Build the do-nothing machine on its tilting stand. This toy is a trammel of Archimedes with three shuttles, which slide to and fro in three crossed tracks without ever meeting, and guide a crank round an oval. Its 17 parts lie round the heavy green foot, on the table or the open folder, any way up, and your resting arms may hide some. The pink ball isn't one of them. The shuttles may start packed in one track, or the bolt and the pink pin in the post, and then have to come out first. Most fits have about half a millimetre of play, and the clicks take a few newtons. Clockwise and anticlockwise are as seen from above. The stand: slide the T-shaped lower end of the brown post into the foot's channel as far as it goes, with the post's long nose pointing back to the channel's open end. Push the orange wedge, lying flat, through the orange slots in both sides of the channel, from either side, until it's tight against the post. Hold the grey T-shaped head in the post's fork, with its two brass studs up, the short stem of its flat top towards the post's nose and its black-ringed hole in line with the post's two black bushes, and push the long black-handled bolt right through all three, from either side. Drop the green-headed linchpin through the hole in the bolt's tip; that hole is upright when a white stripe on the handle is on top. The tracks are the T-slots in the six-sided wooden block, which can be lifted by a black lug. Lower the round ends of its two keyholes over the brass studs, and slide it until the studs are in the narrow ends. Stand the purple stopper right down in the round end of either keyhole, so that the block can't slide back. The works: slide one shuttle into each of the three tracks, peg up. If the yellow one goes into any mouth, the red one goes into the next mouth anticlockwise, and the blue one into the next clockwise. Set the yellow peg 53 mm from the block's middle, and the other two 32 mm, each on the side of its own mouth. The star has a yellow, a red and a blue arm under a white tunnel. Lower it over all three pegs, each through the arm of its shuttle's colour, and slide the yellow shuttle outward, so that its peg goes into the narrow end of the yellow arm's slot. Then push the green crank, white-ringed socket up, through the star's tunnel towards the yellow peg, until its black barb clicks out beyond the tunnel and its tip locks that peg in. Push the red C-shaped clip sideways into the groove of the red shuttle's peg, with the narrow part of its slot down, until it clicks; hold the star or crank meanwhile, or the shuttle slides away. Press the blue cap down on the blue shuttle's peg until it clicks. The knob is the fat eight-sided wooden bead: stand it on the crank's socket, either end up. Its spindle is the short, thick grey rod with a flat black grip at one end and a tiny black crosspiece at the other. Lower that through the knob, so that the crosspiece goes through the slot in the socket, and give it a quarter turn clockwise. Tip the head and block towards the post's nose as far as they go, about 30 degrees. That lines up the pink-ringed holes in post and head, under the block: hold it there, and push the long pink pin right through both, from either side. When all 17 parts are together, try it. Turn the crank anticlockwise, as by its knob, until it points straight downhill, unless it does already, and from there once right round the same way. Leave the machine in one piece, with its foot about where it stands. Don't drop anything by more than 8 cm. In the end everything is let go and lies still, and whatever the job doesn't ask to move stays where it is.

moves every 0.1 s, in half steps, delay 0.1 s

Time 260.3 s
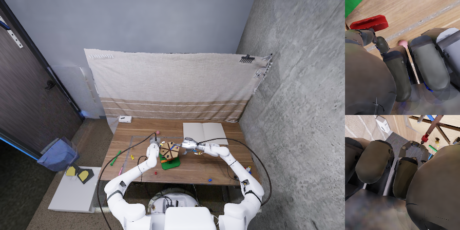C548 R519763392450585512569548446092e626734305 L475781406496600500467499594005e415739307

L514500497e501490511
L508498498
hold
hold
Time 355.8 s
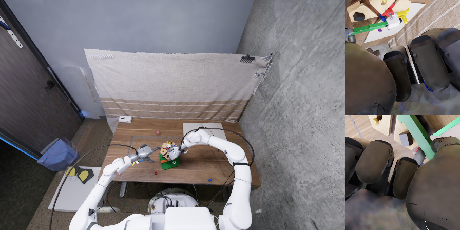C548 R505781379495599514597501523011e595688338 L470760375539589524543460581092e393723263

hold
hold
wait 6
R500498504
R498498508497500499492
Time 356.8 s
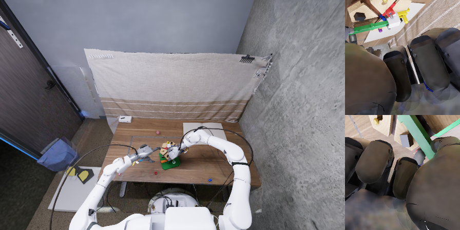C548 R505781380495599514597501524011e593688338 L470760375539589524543460581092e393723263

R497498511
R496498514
R498498513498500501492
R499496514
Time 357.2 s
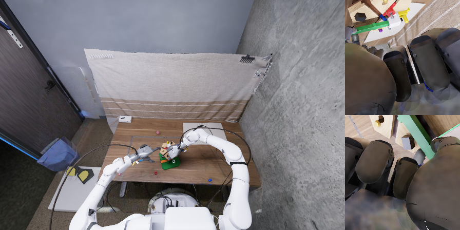C548 R504780381495599512597502524011e591688339 L470760375539589524543460581092e393723263

R498498510
R498498505
hold
hold
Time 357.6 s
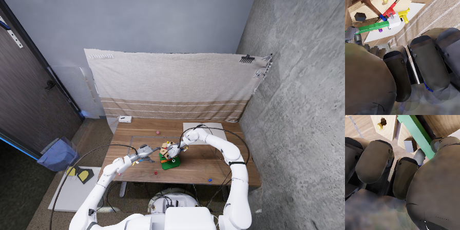C548 R504780383495599512597502524011e589688339 L470760375539589524543460581092e393723263

hold
R498498505
R498498510
R497500511
R496500514
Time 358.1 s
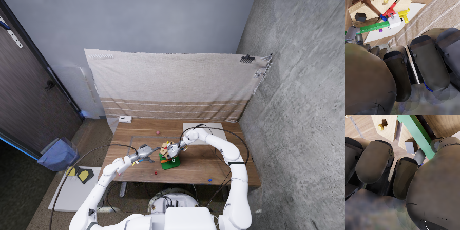C548 R504780383495599512597502524011e588689339 L470760375539589524543460581092e393723263

R497500515
R497498515
R498500510
R498500505
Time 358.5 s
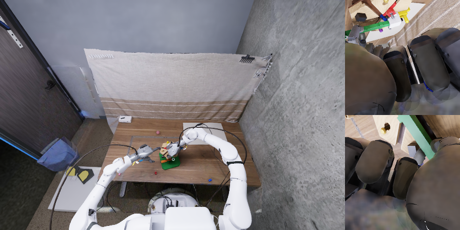C548 R503780385495599512597502524011e586689340 L470760375539589524543460581092e393723263

hold
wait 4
R499500507
R498500513
R496500514
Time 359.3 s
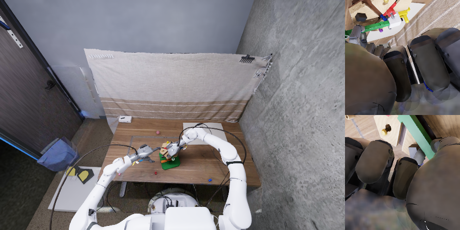C548 R503780387495599512597502524011e585689340 L470760375539589524543460581092e393723263

R498500513
R498500510
R499500507
R498502505
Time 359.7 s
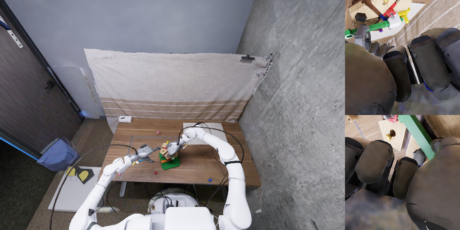C548 R502780389495599512597502524011e583690340 L470760375539589524543460581092e393723263

R498502505
R499500503
R499500503
R500500504
